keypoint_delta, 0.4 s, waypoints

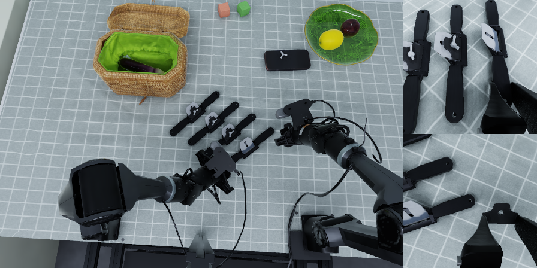R 273 829 268, -5 93 36, 94 -8 33, 42. L 78 862 174, 54 73 42, 61 0 -79, 24. Camera 878, 0 95 30, 100 0 0

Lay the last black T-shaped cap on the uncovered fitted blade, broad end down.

R454515450459471527441475546 L500500500487499518514500482
